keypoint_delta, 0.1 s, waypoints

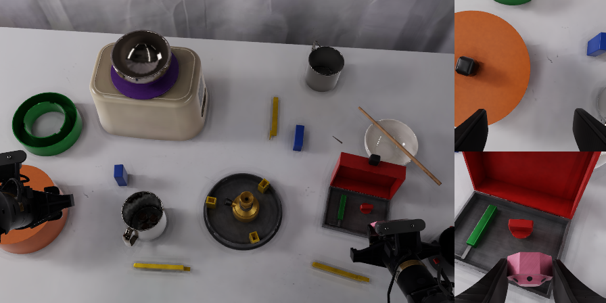R 308 928 272, -7 66 75, 100 0 10, 35. L -337 794 280, -7 92 40, 99 0 17, 67. Camera 981, 0 90 44, 100 0 0

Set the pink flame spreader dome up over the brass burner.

R500481490534502502466502496 L500500500505501501496500499
